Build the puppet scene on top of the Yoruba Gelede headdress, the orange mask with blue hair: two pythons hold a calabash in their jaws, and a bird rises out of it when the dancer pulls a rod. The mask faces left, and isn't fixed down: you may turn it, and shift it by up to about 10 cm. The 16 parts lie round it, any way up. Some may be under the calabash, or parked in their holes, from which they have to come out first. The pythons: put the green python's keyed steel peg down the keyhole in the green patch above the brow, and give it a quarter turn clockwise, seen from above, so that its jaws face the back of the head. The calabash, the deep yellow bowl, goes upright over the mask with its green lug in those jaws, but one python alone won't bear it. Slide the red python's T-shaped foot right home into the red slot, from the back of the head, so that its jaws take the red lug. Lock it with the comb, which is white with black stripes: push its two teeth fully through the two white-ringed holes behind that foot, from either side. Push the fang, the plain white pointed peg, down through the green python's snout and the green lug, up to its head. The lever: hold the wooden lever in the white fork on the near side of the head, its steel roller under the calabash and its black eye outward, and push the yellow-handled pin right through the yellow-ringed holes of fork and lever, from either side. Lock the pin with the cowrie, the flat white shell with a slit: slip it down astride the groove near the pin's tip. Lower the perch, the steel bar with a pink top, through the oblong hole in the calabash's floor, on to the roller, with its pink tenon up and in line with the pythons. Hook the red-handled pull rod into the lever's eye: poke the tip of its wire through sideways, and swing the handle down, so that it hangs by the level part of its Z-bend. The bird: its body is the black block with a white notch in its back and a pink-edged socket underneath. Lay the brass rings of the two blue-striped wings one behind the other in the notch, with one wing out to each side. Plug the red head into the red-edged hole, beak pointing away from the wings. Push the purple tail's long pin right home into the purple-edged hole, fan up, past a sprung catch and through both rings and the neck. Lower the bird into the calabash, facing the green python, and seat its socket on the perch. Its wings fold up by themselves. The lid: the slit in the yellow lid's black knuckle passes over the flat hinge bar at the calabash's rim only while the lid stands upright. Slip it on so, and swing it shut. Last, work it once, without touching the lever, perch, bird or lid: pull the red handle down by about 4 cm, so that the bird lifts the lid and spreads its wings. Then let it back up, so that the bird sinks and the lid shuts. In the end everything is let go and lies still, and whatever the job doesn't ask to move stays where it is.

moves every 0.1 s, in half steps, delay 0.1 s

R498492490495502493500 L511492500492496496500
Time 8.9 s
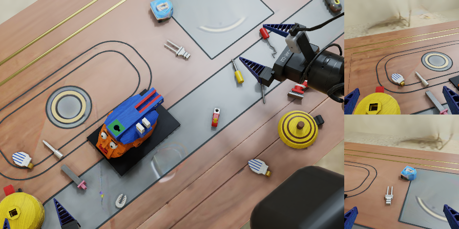C569 R549753393422524557559498581103e641767313 L426754296463523590593502538103e482764184

R495484481489506487500 L520484501485494493500
R490464467486508479493 L536462504478492491494
R489458459482508473493 L544458503472490487494
R486452456483508470492 L549450506471490489491
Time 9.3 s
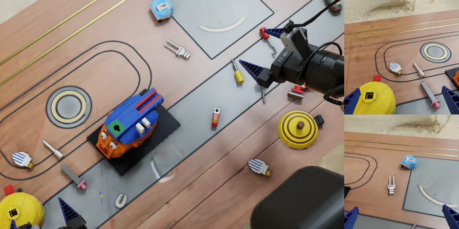C569 R548751388429540558563501577099e639760324 L431751296460539583590499544100e473758188

R486452456483510470495 L547454506470490487495
R486454456481508471493 L547454506470490487493
R488454460481508471495e466330582 L544454503468488488495
R490456461481510471492e464324558 L542456504468488488492e451322558
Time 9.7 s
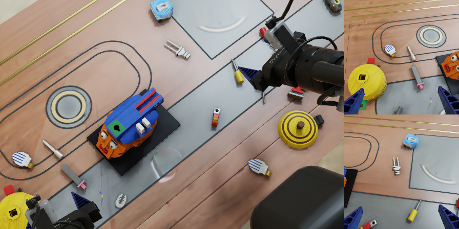C569 R546743378443562554568499573090e631736347 L441743296459561568586500551091e452735201

R495458463481512471494 L540454505470488487495e475334560
R493456462479512471493 L537456502470486487493
R488454460479512471495e429374509 L541454502469486486495
R488456460479512471493e443366489 L547456506469488484492e517394581
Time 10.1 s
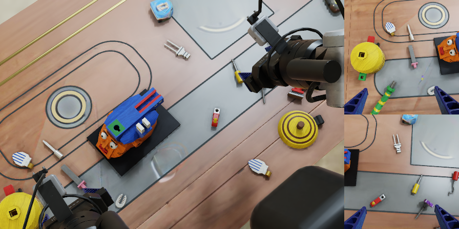C569 R544735369463581546573495568082e620708355 L450735296461579548581504559082e446707215

R493456464479514471495 L544454505469488486495
R495472481488508483500 L520470501483490493500
R497488497498502494500 L505488502
hold
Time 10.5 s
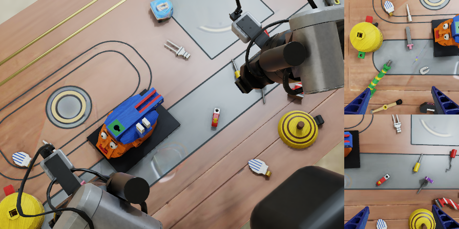C569 R543728363478590538576492564076e611689353 L457729296466588532577507563076e450692227

hold
hold
L495522491499508498492
L488544483499514498491
L480560473499516498480
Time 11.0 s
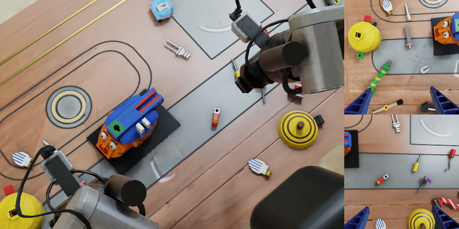C569 R543728363478590538576491564076e610689353 L456731296467589533579507560071e450692223

L482566473499520498484e505504415
L479568471497520499491e512500415
L480570467497518497486
L480570469499518496487
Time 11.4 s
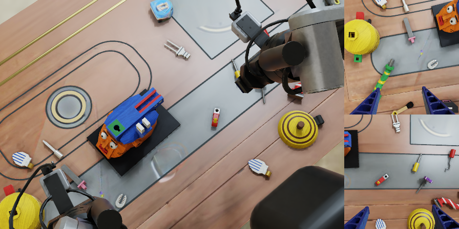C569 R543728363479590538576491564076e610689353 L452744291474589537587506548050e451694208

L480568469497518497492
L480570469497518497494
L478570470499520496494
L480570467497518497500
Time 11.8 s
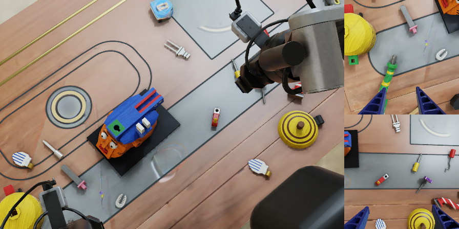C569 R543728363479590538576491564076e610689353 L448757286481590540594504534037e454693196

L481570466497518497500
L480568469497518497500
L480564469497516497500
L486540479499510498500
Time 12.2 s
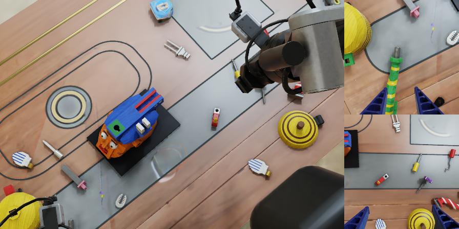C569 R543728363479590538576491564076e610689353 L445771280489590541598503520035e458692190

L489534483499506498500
L490532484499508498500
L489532483499508498500
L489524487499506498500
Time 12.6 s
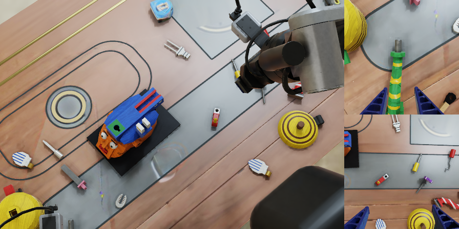C569 R543728363479590538576491564076e610689353 L443778277493591542599502513035e458692189

L491522488
L495518491500504500500
L497516492
L495514493499504498500
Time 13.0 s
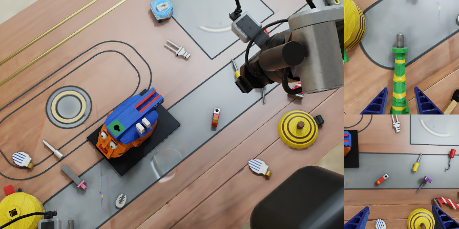C569 R543728363479590538576491564076e610689353 L441782276495591542600501510035e458692189

L495514493
L495514493500502500500
L499510496
L497504497
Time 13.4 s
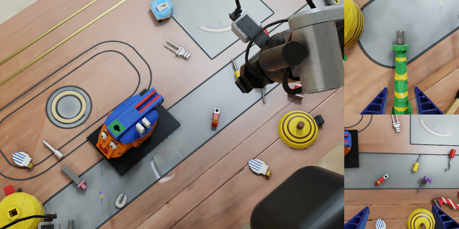C569 R543728363479590538576491564076e610689353 L441784274496591542600501508035e458692189

L497502499
hold
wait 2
L501516504
L501528508
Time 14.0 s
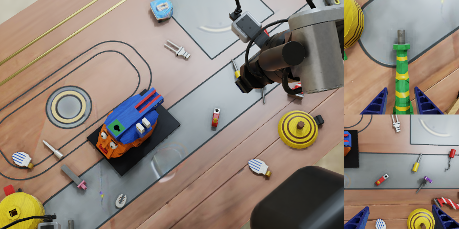C569 R543728363479590538576491564076e610689353 L440785274496591542600501508035e458693189

L503532509501502497500
L502528510
L499524509
L500520506
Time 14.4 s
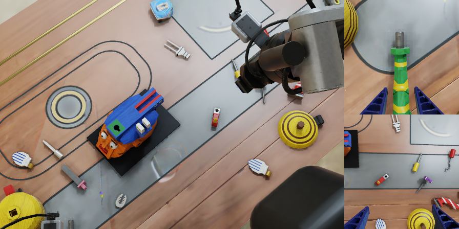C569 R543728363479590538576491564076e610689353 L441790277497590543600500507035e456696191

L499514504
L499512504
L499512504
L499514504
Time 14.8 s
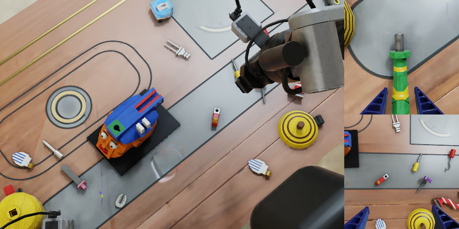C569 R543728363479590538576491564076e610689353 L441793278497590543600500507035e454698193

L499514504
L499510504
L499504503500500500465
L500500500500500500465
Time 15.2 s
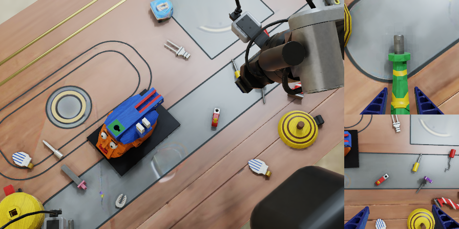C569 R543728363479590538576491564076e610689353 L441795279497590543600500507028e453699194

L500500500500500500479
L500500500500500500483
L500500500500500500483
L500500500500500500483
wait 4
R478500491496500506494 L500484500
R454500485489500510494 L500468500
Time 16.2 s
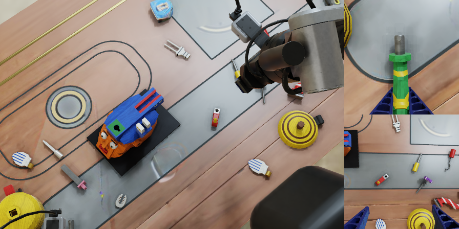C569 R542728363478590538576492564075e610689353 L441795278497591542600500507018e453699194

R437500478483500512487 L493452509502504506490
R430500478484502514490e473486497 L490448519502506512490
R430500478484500514494e480482492 L490450520502506512490
R436500483486500514491 L487462528504510518490
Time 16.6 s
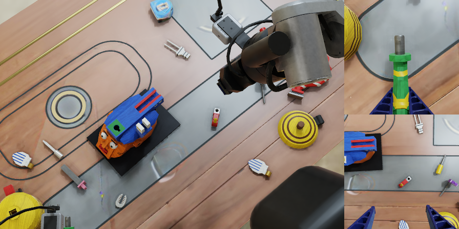C569 R530729358470591528576506565062e604689354 L440787280495590543600504505018e454697193

R433500480484500514492 L481474535504510522490
R433500480483502512495 L486480539504512522490
R433500480483502512500 L487480541506512521490
R430500478482500515500e471500498 L485480540506512523490
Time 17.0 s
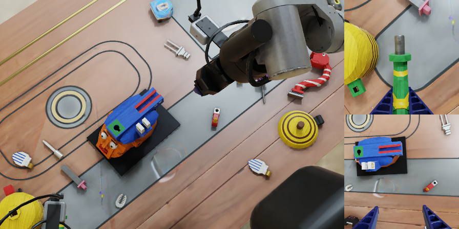C569 R516728354461590518575520563054e598688353 L436782287484588545598519498018e453698195

R433502480484500514500e474502499 L486482537504512524490
R434500483485500512500 L490482538504512522490
R430500478483500512500 L491480539504512522490
R433502480481502513500 L490480538506512521490
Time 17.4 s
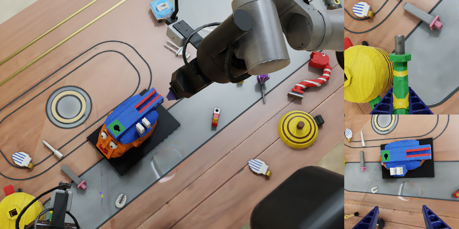C569 R502728349452588507572534560054e591690353 L432779294474583549593535491018e451700199

R435500479482502515500 L492480537506512521490
R433500480484500514500 L494480536504512524490
R433500480484500514500 L497480537504512524490
R460500489490500508500 L497478544505514526490
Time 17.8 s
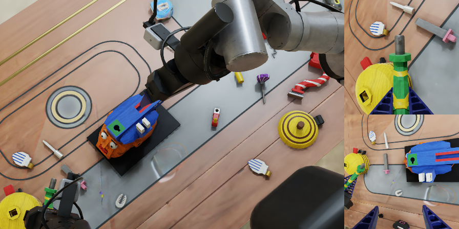C569 R488728345444583497568548556054e585693353 L430775301465576554585550485018e449703202

R489500500 L496476548505514530490
L504476552506516534490
L510474552506518534490e489538529
L515476548505518532490e490540531
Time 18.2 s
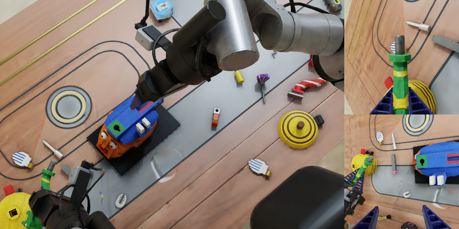C569 R485729344442581495567551554054e583694353 L429770311454564561569569479018e447708208

L517476547507516531490
L523478547505516532490
L529480545505516532490
L536476547505516532490
